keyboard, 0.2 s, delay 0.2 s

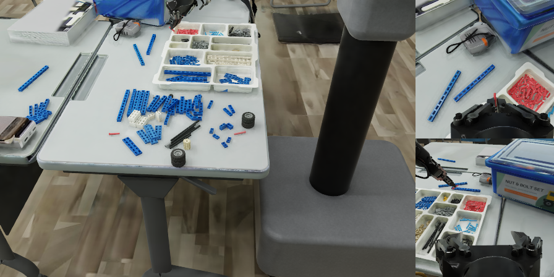R 121 446 1263, -79 60 -14, -17 1 99, 88. L -106 501 1116, -34 84 42, 74 -3 67, 3. Camera 568, 0 64 77, 100 0 0

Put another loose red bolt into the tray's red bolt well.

L> d4 f4 w10 e2 j1 x3
